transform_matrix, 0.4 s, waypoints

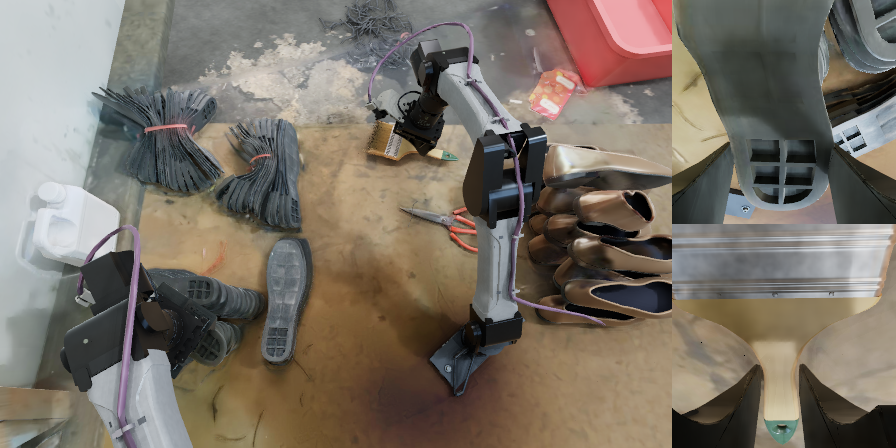R 391 -442 34, 7 14 -99, 52 -85 -8, 23. L 331 178 168, 16 8 -98, 32 -95 -2, 55. Camera 167 13 821, 25 -21 -95, -64 -77 0
right matrix: 0.852 0.518 0.075 0.391 0.506 -0.852 0.137 -0.442 0.134 -0.079 -0.988 0.034; gripper: 0.023
left matrix: 0.933 0.323 0.159 0.331 0.314 -0.946 0.079 0.178 0.176 -0.024 -0.984 0.168; gripper: 0.055

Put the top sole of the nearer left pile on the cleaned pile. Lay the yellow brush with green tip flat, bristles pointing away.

right matrix: 0.990 -0.015 0.143 0.457 -0.016 -1.000 0.009 -0.312 0.143 -0.011 -0.990 0.063; gripper: 0.000
left matrix: 0.966 -0.183 0.184 0.292 -0.190 -0.982 0.021 0.123 0.177 -0.055 -0.983 0.162; gripper: 0.014
